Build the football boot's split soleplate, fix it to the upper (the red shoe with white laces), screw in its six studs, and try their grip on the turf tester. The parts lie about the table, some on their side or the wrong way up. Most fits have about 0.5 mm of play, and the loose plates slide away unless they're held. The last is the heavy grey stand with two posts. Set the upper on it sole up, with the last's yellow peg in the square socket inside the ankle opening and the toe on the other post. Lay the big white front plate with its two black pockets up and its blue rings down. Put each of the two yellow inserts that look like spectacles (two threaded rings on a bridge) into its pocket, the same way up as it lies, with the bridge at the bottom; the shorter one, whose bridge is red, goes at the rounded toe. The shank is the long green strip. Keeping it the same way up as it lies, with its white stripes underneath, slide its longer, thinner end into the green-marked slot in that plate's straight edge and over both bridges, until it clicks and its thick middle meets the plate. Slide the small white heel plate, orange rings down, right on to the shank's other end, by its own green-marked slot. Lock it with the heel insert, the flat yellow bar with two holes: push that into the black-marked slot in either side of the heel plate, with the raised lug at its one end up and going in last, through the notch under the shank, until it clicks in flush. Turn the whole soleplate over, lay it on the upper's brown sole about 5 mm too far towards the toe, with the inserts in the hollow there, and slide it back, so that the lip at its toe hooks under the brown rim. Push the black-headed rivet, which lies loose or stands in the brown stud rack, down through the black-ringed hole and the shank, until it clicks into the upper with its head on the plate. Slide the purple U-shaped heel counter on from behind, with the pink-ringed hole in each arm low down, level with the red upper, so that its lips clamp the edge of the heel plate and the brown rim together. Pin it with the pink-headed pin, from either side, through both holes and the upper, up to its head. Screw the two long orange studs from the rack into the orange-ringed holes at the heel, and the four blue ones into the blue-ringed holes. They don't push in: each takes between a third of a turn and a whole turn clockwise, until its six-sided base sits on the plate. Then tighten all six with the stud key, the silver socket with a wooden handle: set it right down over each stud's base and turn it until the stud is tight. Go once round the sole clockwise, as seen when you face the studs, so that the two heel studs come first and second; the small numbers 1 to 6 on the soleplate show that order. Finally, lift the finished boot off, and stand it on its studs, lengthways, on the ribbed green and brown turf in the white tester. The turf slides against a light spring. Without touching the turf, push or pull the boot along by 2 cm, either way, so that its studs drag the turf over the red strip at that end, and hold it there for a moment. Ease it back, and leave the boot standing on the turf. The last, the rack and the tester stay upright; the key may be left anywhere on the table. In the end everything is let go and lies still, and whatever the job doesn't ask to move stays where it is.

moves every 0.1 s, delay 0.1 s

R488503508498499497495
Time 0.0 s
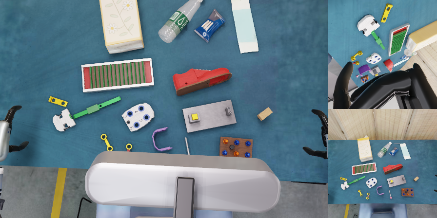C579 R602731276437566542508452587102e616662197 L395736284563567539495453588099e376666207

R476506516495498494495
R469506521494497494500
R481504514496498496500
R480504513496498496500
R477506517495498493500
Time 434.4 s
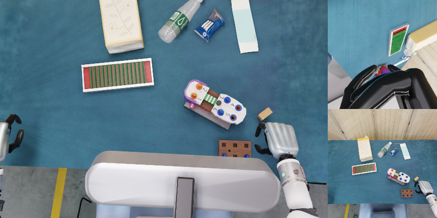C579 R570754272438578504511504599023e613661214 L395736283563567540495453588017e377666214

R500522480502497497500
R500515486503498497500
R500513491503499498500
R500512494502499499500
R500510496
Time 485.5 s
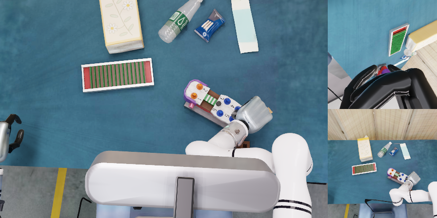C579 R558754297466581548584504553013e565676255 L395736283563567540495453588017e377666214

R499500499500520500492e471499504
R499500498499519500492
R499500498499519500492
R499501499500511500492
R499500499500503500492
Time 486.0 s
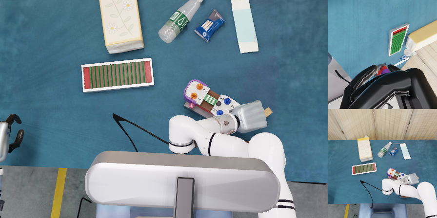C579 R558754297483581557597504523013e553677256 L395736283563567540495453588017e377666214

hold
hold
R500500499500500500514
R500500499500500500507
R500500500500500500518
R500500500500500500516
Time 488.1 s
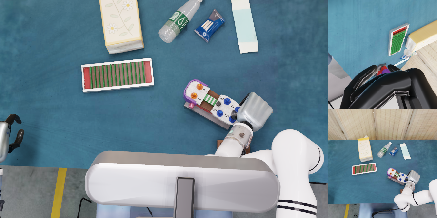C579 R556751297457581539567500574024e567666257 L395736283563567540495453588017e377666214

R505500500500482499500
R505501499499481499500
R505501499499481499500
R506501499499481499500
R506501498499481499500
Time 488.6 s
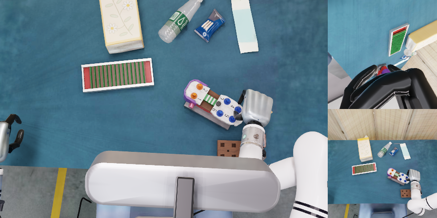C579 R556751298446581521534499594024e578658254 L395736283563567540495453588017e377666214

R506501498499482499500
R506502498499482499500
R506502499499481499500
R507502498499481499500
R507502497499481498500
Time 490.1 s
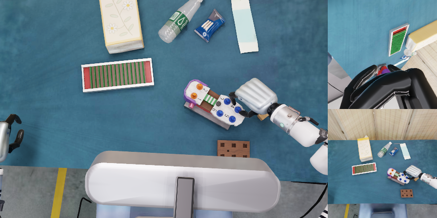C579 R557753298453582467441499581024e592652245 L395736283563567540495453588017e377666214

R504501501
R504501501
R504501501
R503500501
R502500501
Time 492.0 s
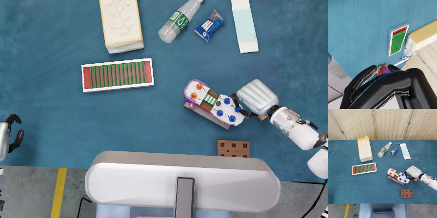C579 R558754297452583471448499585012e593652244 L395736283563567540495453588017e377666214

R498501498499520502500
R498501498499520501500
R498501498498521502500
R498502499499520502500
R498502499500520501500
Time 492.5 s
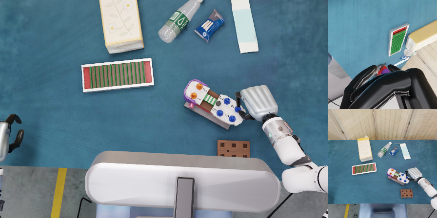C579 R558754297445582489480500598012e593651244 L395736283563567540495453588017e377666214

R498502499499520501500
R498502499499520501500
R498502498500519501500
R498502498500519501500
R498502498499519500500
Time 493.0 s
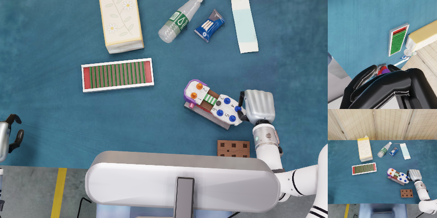C579 R558754297443582510515499599012e587658249 L395736283563567540495453588017e377666214

R498502498499519500500
R497502498499519500500
R497502498499519500500
R497502498499519501500
R497502498500519501500
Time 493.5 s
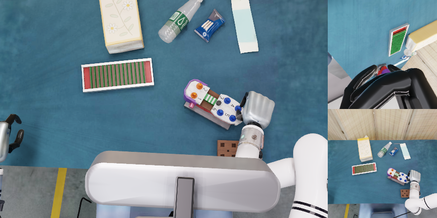C579 R558754298450582528548499588012e577666254 L395736283563567540495453588017e377666214

R496502498500519501500
R496502497499519501500
R496502498499511500500
R497502498
R497502498
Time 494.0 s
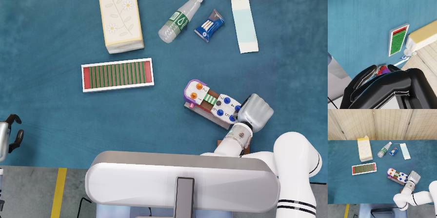C579 R558754297460582541570499571012e569671256 L395736283563567540495453588017e377666214

R497501498
R497501498
R497501499
R498501499
R498501499
R498501499
R498501499
R498501499
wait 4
R499500500500500501517
R499499499500500501517
R501484500500498501509
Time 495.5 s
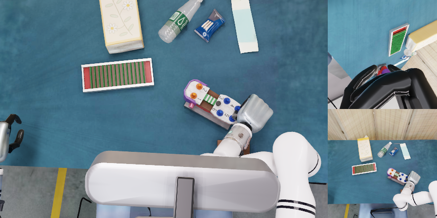C579 R558754297460582541570499571016e569671256 L395736283563567540495453588017e377666214

R503469501500495500500
R512476504501490498500
R519491505502485497500
R522501503501482497505
R522502505502482497505
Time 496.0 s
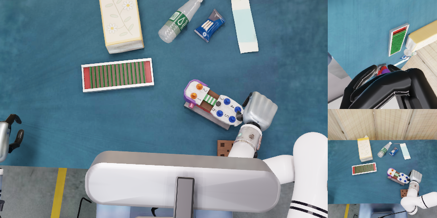C579 R559748296452582530555501584020e577662254 L395736283563567540495453588017e377666214

R522503505502482497506
R521503504501482498505
R521503504501482498506
R522503504502482497505
R522503503502482497506
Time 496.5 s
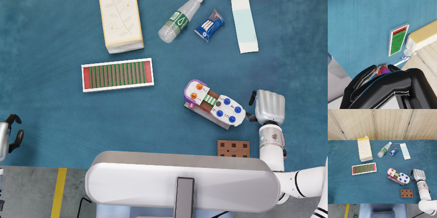C579 R565751297446583515526500597023e590655247 L395736283563567540495453588017e377666214

R522503503501481497505
R522503504501481496505
R521504503501481496505
R521505502501481496506
R521505502501481496505
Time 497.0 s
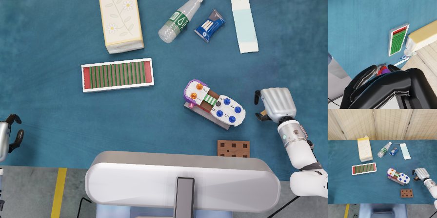C579 R573754297446584495489499599027e599652239 L395736283563567540495453588017e377666214

R520504502502480496506
R520505501502479496505
R518507500501479497505
R515506500501481497505
R509503499501487497505
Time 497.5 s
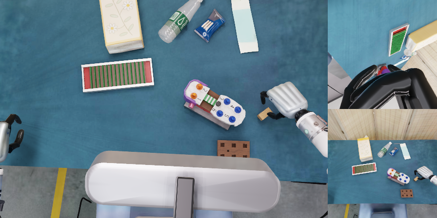C579 R582757298453585478457500590030e601656237 L395736283563567540495453588017e377666214

R504504498501492498500
R503504500501494500500
R504505499501495500500
R504505499501495499500
R503505499500495500500
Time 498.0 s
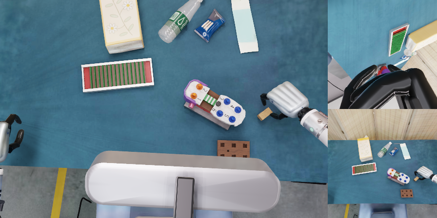C579 R583760298458586473446500584031e600663238 L395736283563567540495453588017e377666214

R503505499501495500500
R502503498501497500500
hold
R502497501
R502497501
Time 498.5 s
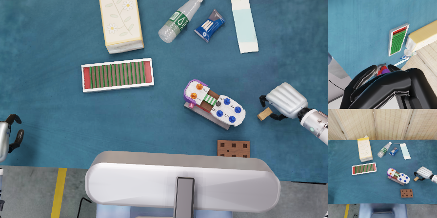C579 R584763297459586471442500582031e599668237 L395736283563567540495453588017e377666214

R502497500
R501498500
R502498500
hold
hold
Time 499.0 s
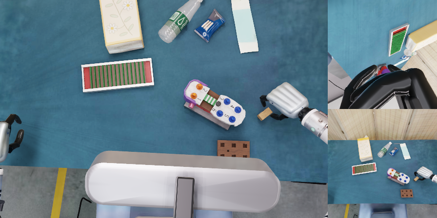C579 R584762297459586471442500581031e600668237 L395736283563567540495453588017e377666214

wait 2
R499506498
R499512497
R497514496
R498509497
R498507498
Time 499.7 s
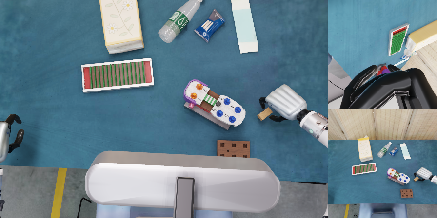C579 R584766296460587471442500581031e599671237 L395736283563567540495453588017e377666214

R498508499
R497509499
R497508499
R498505499
R498503499499500500485
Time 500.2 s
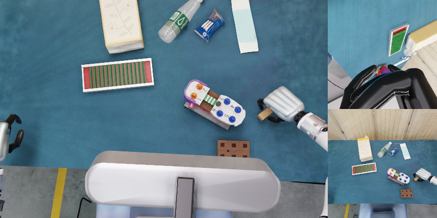C579 R584769296460587471441500581031e599674236 L395736283563567540495453588017e377666214

R498502500500500500485
R498502500500500500474
R499502500500500500482
R499502500500500500484
R499502500500500501484
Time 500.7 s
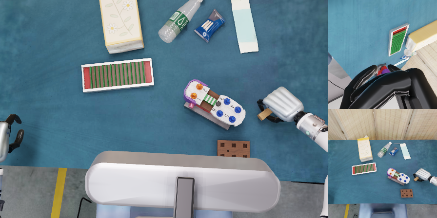C579 R584770296460587471441500581021e599675236 L395736283563567540495453588017e377666214

R499502499499500501484
R498502498
R498502499
R500502499
R500502499
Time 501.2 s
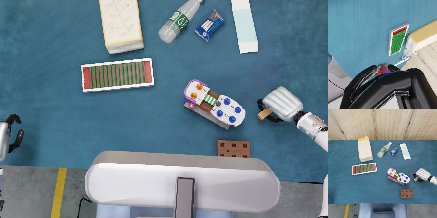C579 R583770296459587471441500581021e599675236 L395736283563567540495453588017e377666214

R500502499
R500502499
R500502499
R500502499
R500502499
R500502499
R500502499
R500502499
R499484499
R499467499
R494448507
R487442509502499499490
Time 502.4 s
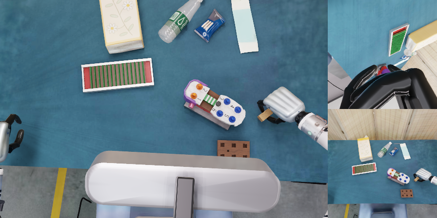C579 R582762294460586469441502581021e599665238 L395736283563567540495453588017e377666214

R480441510
R479442510502498500490
R470449511502498500490
R462456512501497500490
R460470512501497500490e487473498
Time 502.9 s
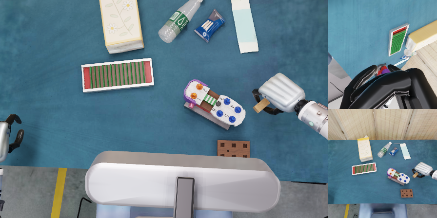C579 R569737297461586468438501579021e594639240 L395736283563567540495453588017e377666214

R465482512502497500490e491484499
R466489509501497500490
R477491508
R475494509501499501490
R471498509501499500490
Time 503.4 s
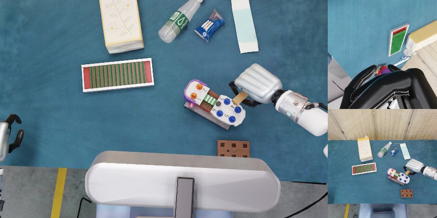C579 R553730301463587467434501575021e588631241 L395736283563567540495453588017e377666214

R460497509501497501490
R473497507
R474500507500498501490
R470503508
R465501508500497502490
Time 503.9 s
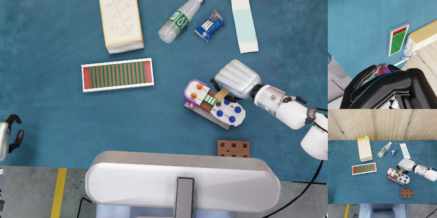C579 R539731304465587466432501573021e583632244 L395736283563567540495453588017e377666214

R473500507
R481504507
R483506506501499501490
R486505505
R488503504
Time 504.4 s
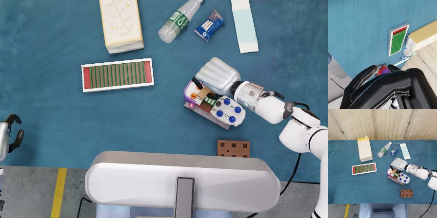C579 R528734307465587464429501571021e579635248 L395736283563567540495453588017e377666214

R490502504
R491501504
R492501505500500501490
R492501505
R492501504501499500490
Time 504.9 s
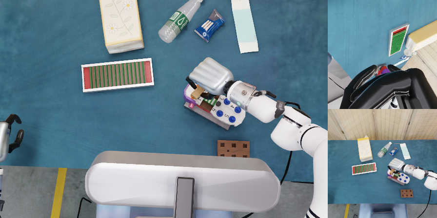C579 R525736308465586464429501570021e577637250 L395736283563567540495453588017e377666214

R494500503
R496498504
R498498503
R498497503
R498497503
R498497503
R499498502
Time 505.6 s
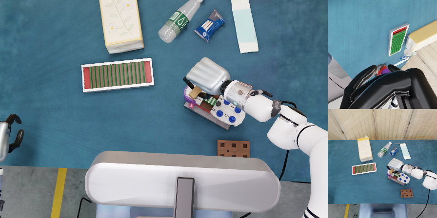C579 R523737308466587464428501570021e576638251 L395736283563567540495453588017e377666214

R499498501
hold
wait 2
R500503502
R500507502
R500510500499501501490
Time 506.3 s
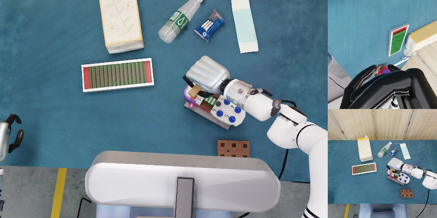C579 R523737309466587465428500570021e576638251 L395736283563567540495453588017e377666214

R501510501
R501507501
R500506499
R500507499
R500505500500500500508
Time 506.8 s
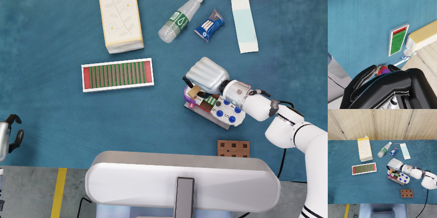C579 R523741309464586464429500570021e576642252 L395736283563567540495453588017e377666214

R500502500
hold
hold
hold
R500500500500500500514
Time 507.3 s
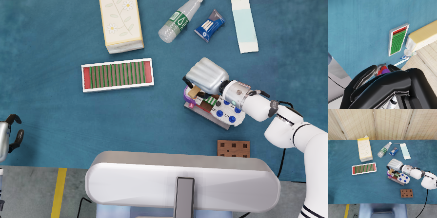C579 R523741309464586464429500570021e576642252 L395736283563567540495453588017e377666214

R500500500500500500512
hold
hold
hold
hold
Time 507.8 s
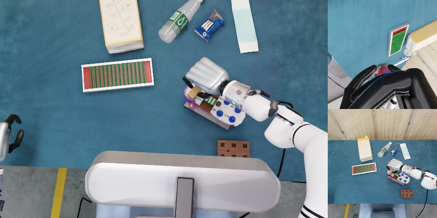C579 R523741309464586464429500570023e576643252 L395736283563567540495453588017e377666214

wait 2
R500504498
R500506498
R500506497
R500502499500500501489
R499500500500500501489
R499500501
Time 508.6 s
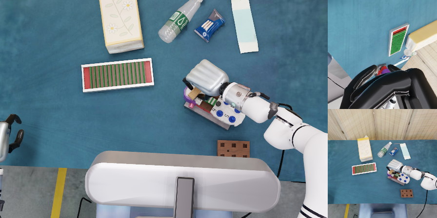C579 R523743309464586464429500571022e576644253 L395736283563567540495453588017e377666214

hold
hold
hold
R500500500500500500484
R500500500500500500484
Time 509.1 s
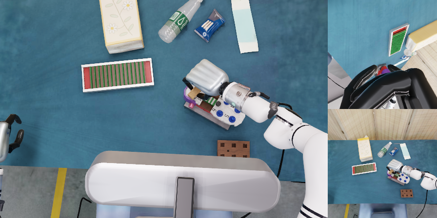C579 R523743309464586464429500570021e576644253 L395736283563567540495453588017e377666214

R500500500500500500484
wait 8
R500500500500506500490
R500500500500512500490
R500500500498516501490
R500500500498517501490
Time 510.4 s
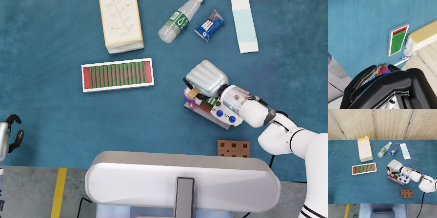C579 R523743309461587469436499577021e576643253 L395736283563567540495453588017e377666214

R500500499499517500490
R500500500499516501490
R500500500499516501490
R500500500500516500490
R500500500500510500490
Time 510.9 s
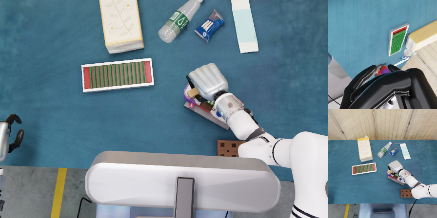C579 R523744309454586480460500592021e568641255 L395736283563567540495453588017e377666214

R500500500500503500490
hold
hold
R500500500500507500490
R500500500500513500490
R500500500500516500490
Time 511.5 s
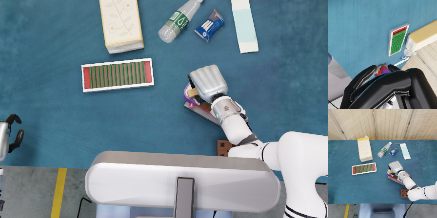C579 R523744309452587486471500596021e563641256 L395736283563567540495453588017e377666214

R500500500500516500490
R500500500500510501490
R500500500500503501490
hold
hold
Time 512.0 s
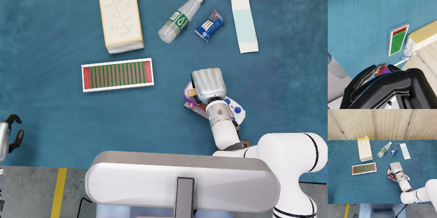C579 R523744309450586494487499599021e555642257 L395736283563567540495453588017e377666214

R500500499500506500490
R500500499500512500490
R500500499500509500490
R500500500500504500490
hold
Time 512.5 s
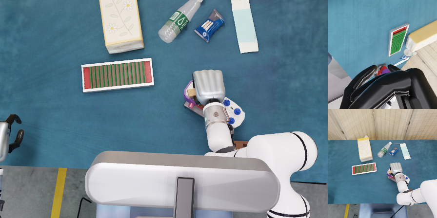C579 R523744309450586499497499600021e551643257 L395736283563567540495453588017e377666214

hold
hold
hold
R500500500499506500490
R500501500500512500490
R500501499500508501490
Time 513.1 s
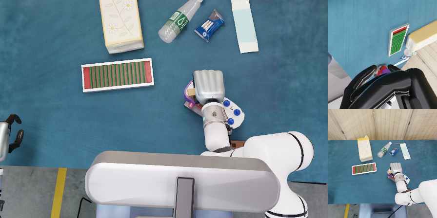C579 R523744309450587502503499600021e549643257 L395736283563567540495453588017e377666214

hold
hold
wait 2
R500500499499496500490
R500500499499491500490
R500501499500488500490
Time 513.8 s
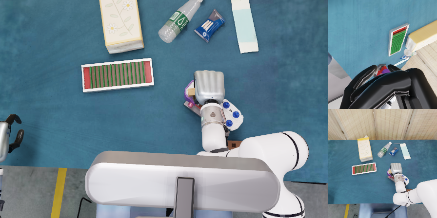C579 R523744309449586504506499600021e548643257 L395736283563567540495453588017e377666214

R500501500500488500490
R500500500500493499490
hold
R500495499
R500489500
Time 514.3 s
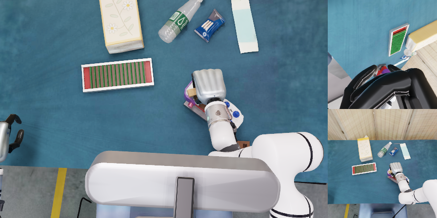C579 R523744309449586497493499600021e553642257 L395736283563567540495453588017e377666214

R500482501
R500478502
R504483508501493500490
R508490514501488500490
R510497511501492499490
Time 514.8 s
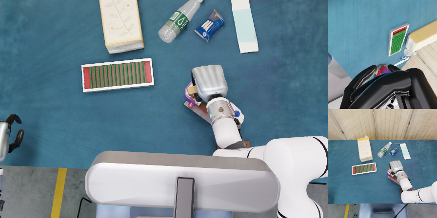C579 R523736310449586493486500599021e557635254 L395736283563567540495453588017e377666214

R508497509501492499490
R506497508501491500490
R510496511502492499490
R506498507501494499490
R505500507501495499490
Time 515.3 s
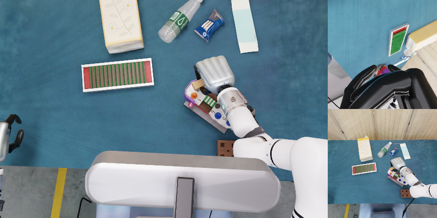C579 R526735313451586486472500596021e567634253 L395736283563567540495453588017e377666214

R504501507501494499490
R505502507501494499490
R505502507501494500490
R504501504501497500490
R503499502
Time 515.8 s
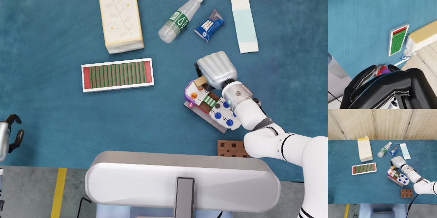C579 R528737316452586482463500593021e572636252 L395736283563567540495453588017e377666214

R501498502
R501498503
R501498503
R501498503
R501499502
R501499501
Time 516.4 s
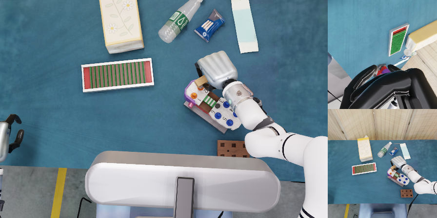C579 R528737316453586482463499593021e572637252 L395736283563567540495453588017e377666214

hold
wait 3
R501504500500502500490
R501508500501505500490
R500512498500507500490
R499511497500506501490
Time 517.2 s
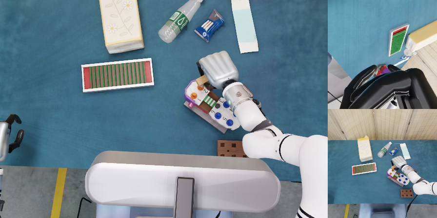C579 R529737317453587485466498594021e571638253 L395736283563567540495453588017e377666214

R499507498500504501490
R499507498
R499507499
R500506499500500500508
R500503499
